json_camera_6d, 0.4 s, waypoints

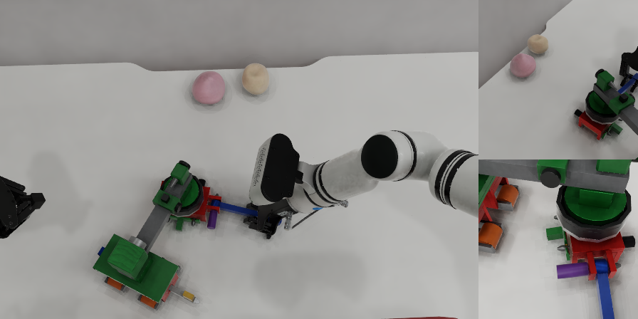R 24 92 822, -49 30 82, 19 -88 44, 20. L -274 56 649, 57 2 82, 52 76 -38, 0. Camera 796, 0 -45 -90
{"right": {"position": [0.024, 0.092, 0.822], "rotation": [-0.848, -0.375, -0.375, 0.193, -0.877, 0.441], "gripper": 0.020}, "left": {"position": [-0.274, 0.056, 0.649], "rotation": [0.632, -0.647, -0.426, 0.525, 0.762, -0.380], "gripper": 0.000}}

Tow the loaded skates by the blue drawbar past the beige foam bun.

{"right": {"position": [0.023, 0.092, 0.822], "rotation": [-0.846, -0.373, -0.381, 0.193, -0.881, 0.432], "gripper": 0.000}, "left": {"position": [-0.274, 0.055, 0.649], "rotation": [0.629, -0.650, -0.426, 0.527, 0.760, -0.381], "gripper": 0.000}}
